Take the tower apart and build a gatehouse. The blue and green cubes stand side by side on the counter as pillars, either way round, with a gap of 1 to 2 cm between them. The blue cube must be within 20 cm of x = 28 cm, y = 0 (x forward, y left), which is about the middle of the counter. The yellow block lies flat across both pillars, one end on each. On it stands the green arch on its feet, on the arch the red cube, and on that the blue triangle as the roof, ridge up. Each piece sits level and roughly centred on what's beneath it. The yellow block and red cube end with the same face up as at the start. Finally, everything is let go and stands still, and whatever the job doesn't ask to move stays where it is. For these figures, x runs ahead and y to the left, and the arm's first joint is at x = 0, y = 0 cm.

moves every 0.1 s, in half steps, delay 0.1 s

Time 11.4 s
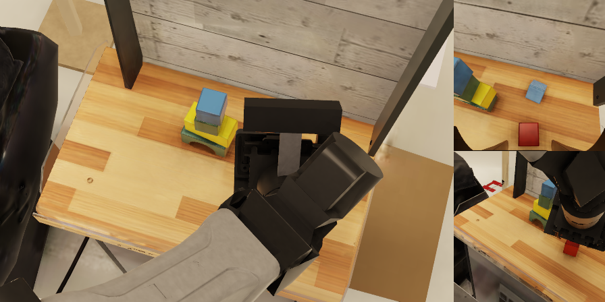C569 R513671309505569572600498495055

R425402501496520505500
R418396526493522508500
R426390539493530508500
R449420541493534508500
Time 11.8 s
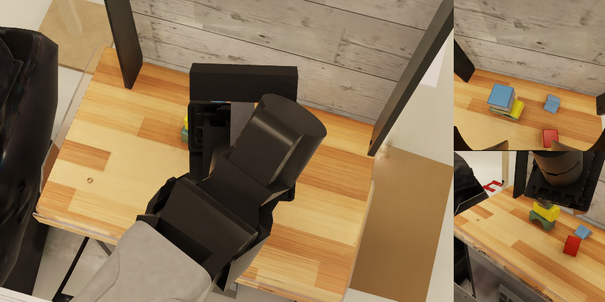C569 R500654315506567574600497494055

R467454533491534507500
R482484519489532507500
R491496514487530506500
R493488514492524504500
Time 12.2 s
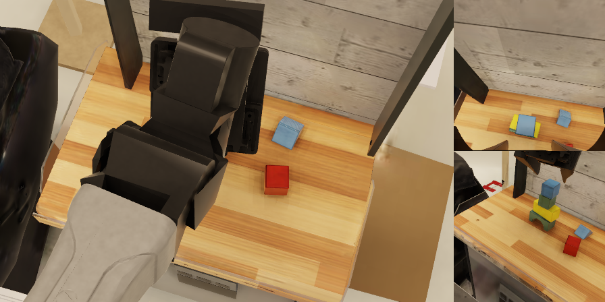C569 R494649321511569571599500485055

R496482516497518501500
R502488511500514500500
R504498506498512499500
R504504506500510500500
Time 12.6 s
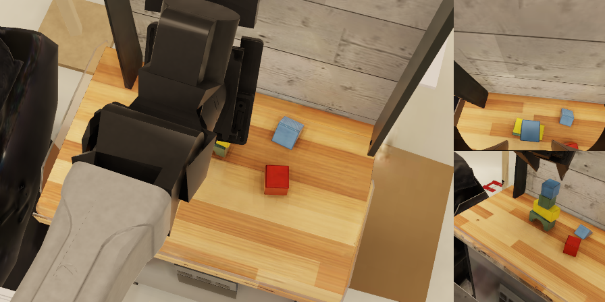C569 R493648323514570570598500480055

R506506508500508500500
R505508510503506499500
R504510508
R502508505
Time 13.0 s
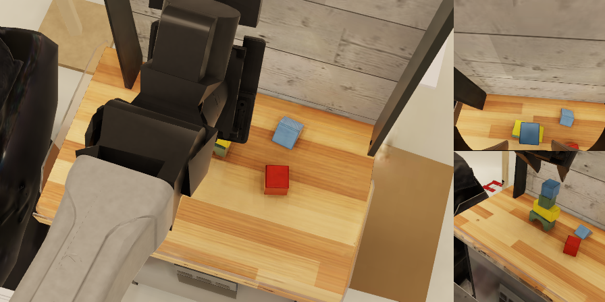C569 R494650324515570570598500479055

R501504503
hold
hold
hold
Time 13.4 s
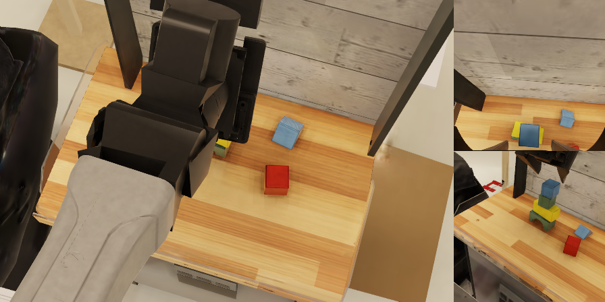C569 R494650325515570570598500479055

hold
hold
hold
R502512507498504499500
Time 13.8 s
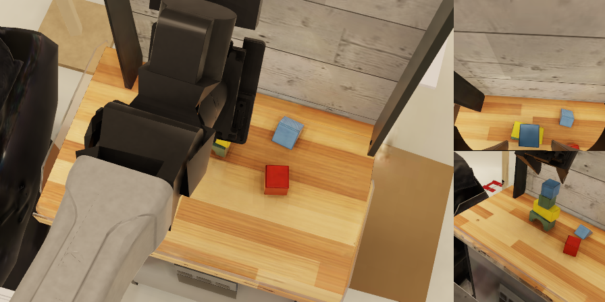C569 R494650324517570569597500477055

R502526513498508499500
R501536515500508500500
R503538514
R507528515503504499495
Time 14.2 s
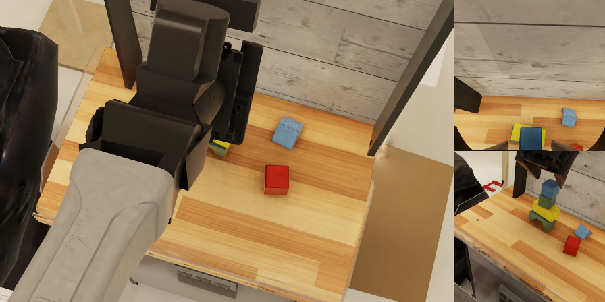C569 R494656325518572567597500474055

R508516520504502499495
R506508519505500498490
R503506514504500499490
R503502510503500499495
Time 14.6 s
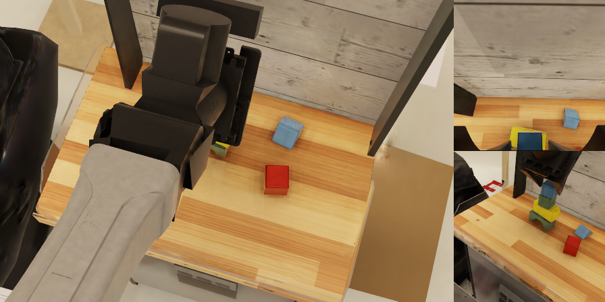C569 R495659327519571568596499473032

R502502507502498501490
R501500504500498500490
R499500502500498500490
R499500502500498500490
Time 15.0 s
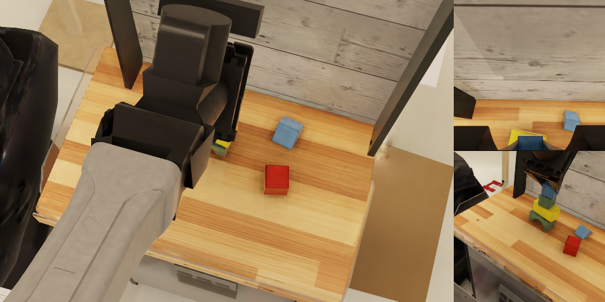C569 R495659328520571568596499473028

R499500502500498500495
R499500502500498500490
R499500502500498500495
R500500500500498500495
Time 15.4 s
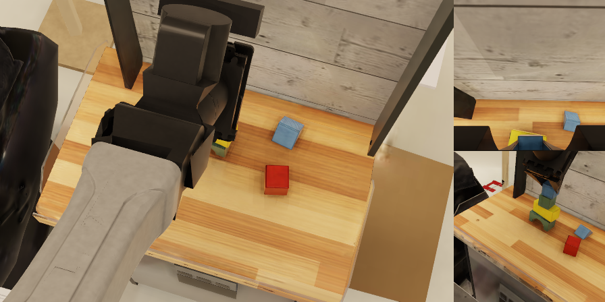C569 R495659328520570568596499473027

R500488500500500500495
R500478500500500500505
R498458495
R497440490
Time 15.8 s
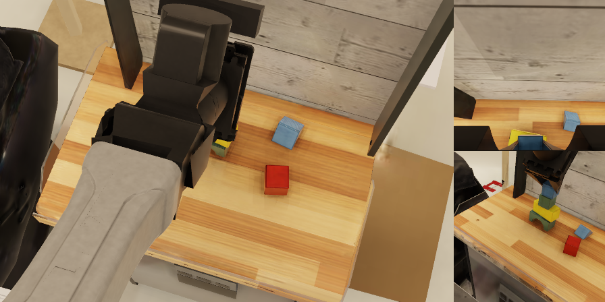C569 R495658328520571568596499473027

R498446493
R498458493
R497478490
R497486490
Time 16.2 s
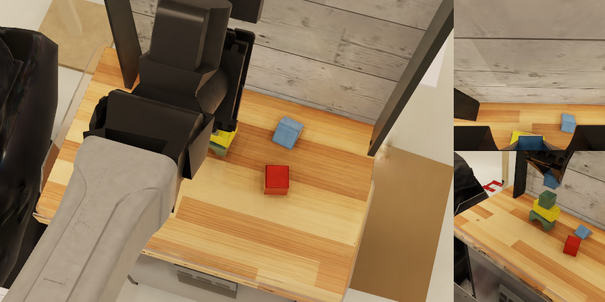C569 R495654328520570568596499473027

R498484493
R499482496
R499482497
R500484500
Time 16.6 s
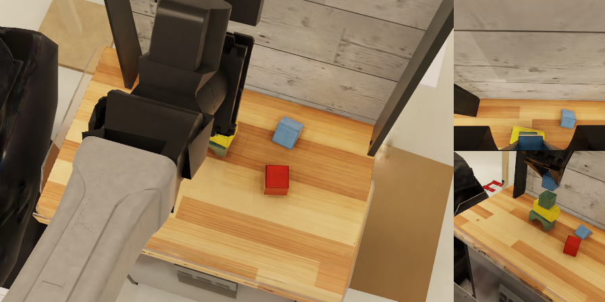C569 R494653327519571567596499473027

R502490501
hold
hold
hold
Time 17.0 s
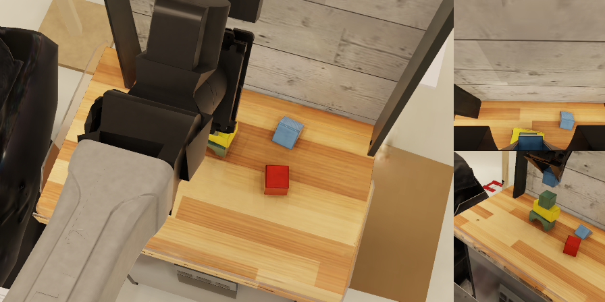C569 R494651327520570568596499473027

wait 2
R495498483500492500500
R494496464500486500500
R490510439500482500500
R490536420498480499500
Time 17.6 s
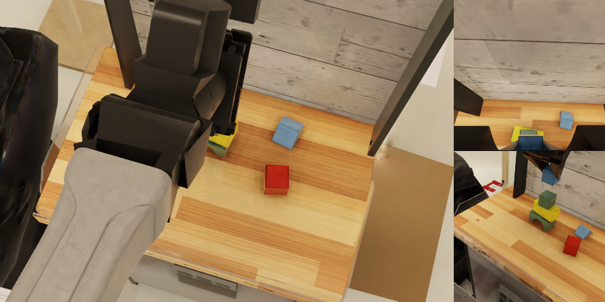C569 R495648324518568571597499476027

R488560415491480501500
R488582426489480502500
R491588442490480503500
R495594449495478502500
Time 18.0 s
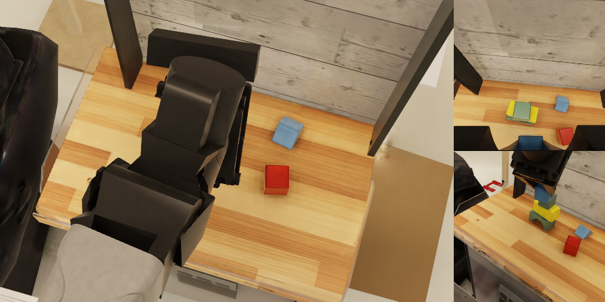C569 R494657312513570570598499483027

R496570469500482500500
R498558487505482498500
R501548503510482497500
R505552504510486497500
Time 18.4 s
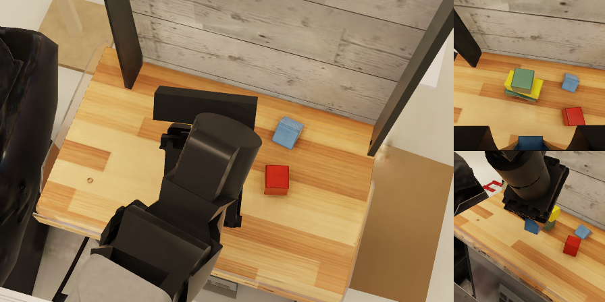C569 R494668306508572569599500489027

R504552501507488498500
R501544503505488498500
R502534505505490498500
R502528505505492498500
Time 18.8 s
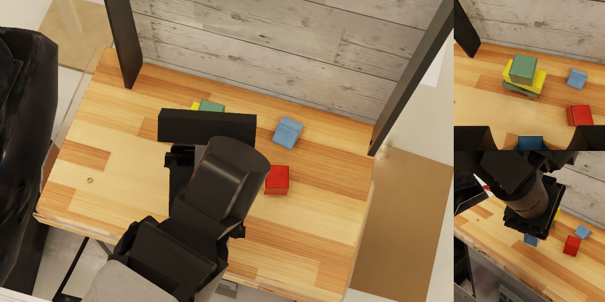C569 R494675305505572569600500494027

R501524503505494498500
R500524500
R500526500
R500530500
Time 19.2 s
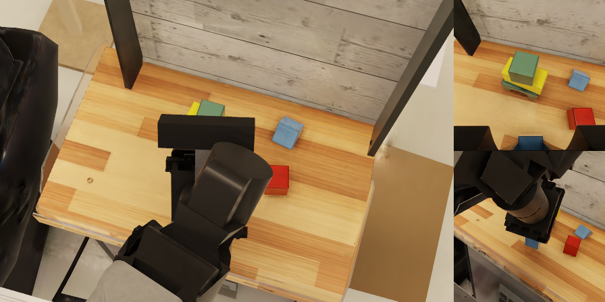C569 R495677306504571571600498496027

R498532499
R498526499
R498516499
R498512499
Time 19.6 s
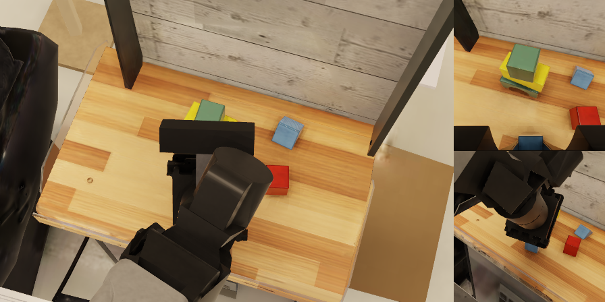C569 R495679306504571570600498496027

R498512499
R497512497
R495514496
R496512494
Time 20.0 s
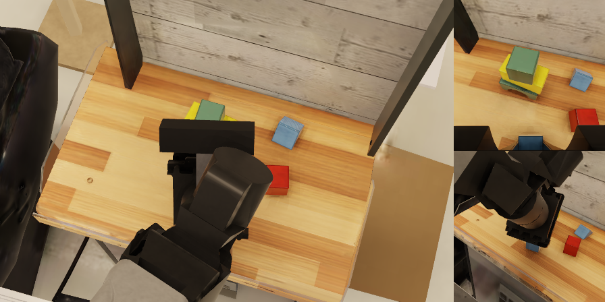C569 R495680306504570571600498496027

R497508497
hold
hold
hold
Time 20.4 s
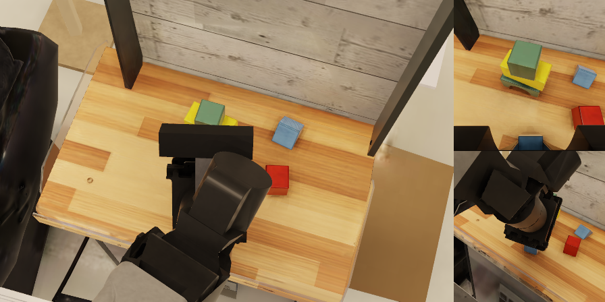C569 R494681305504570571600499496027

hold
hold
hold
R501504498499500502528
R501506498499500502528
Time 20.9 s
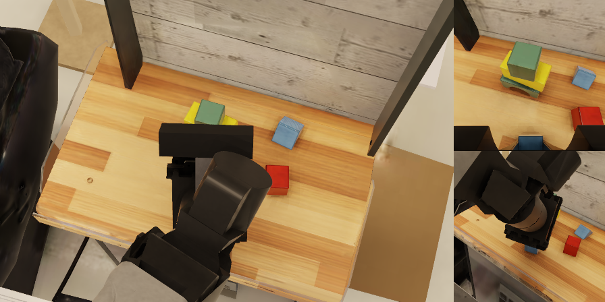C569 R494681306504570571600499496034

R500506500499500502521
R500502500
R501490498
R500480494
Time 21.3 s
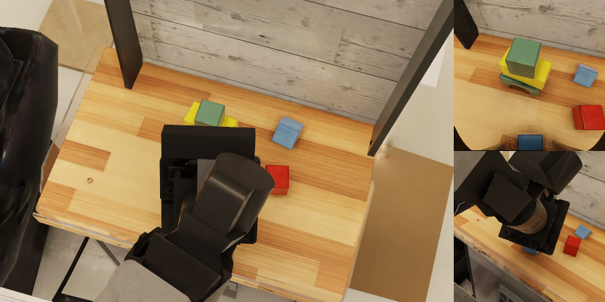C569 R494682305503571571600500496056

R500470489
R498460487
R497454486
R497448484
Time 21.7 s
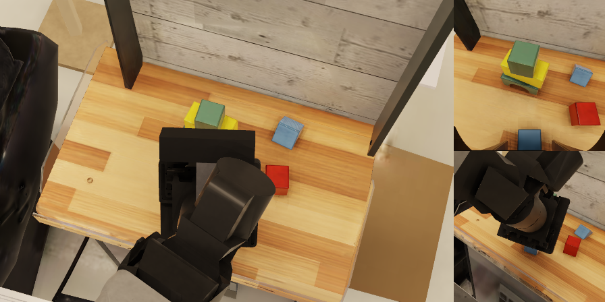C569 R495677304504569572600499496056

R494434500497510501500
R489422517495520502500
R488402547494530504500
R489390566496538505500
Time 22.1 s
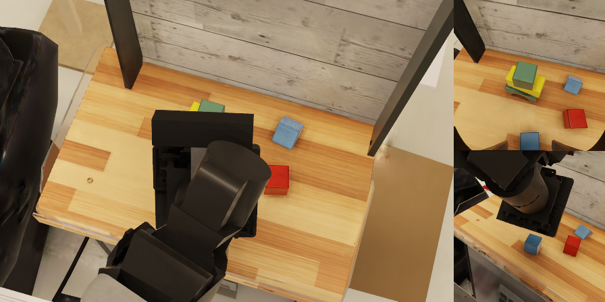C569 R493666308506568573600498494056

R500418566494542504500
R506454553494542506500
R511486534490538505500
R510494525492532504500
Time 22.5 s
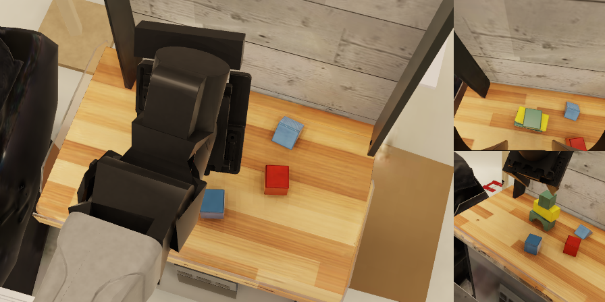C569 R491656319514570571598500481056

R508484526497526501500
R508478524500520500500
R508484520503516499500
R508494513503512499500
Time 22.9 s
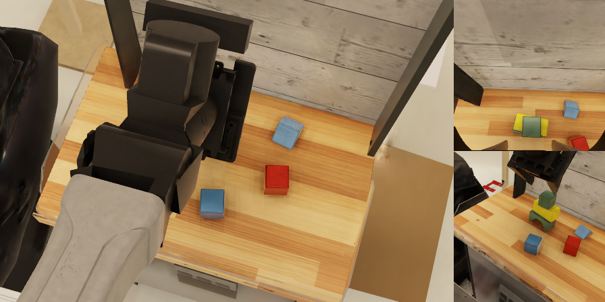C569 R492656322519571568596500473056

R507500511503508499500
R506504513503506499500
R506510513501506498500
R506508508501506498500
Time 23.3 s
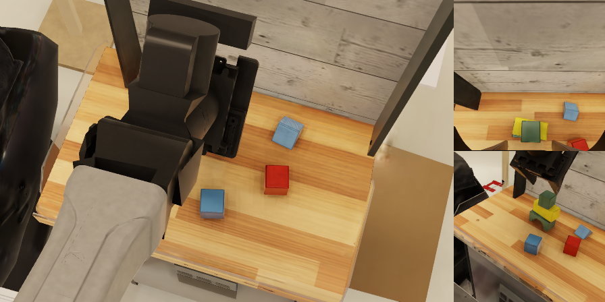C569 R492657324519571568596500472056

R504506506
hold
hold
hold
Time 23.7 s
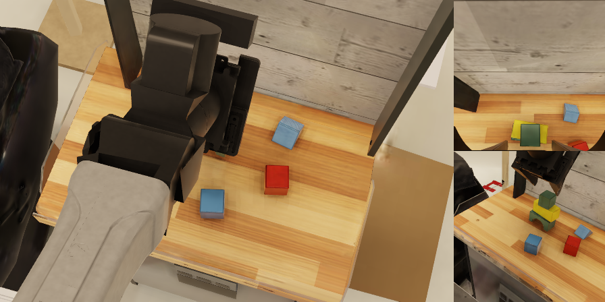C569 R493657325520571568596500472056

hold
hold
hold
hold
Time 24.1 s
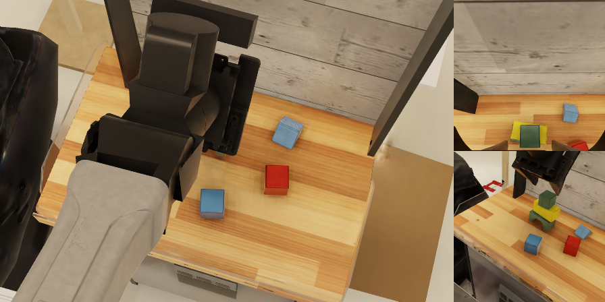C569 R493657325521571567595500470056

R501514504
R503528510
R503538514
R505536517
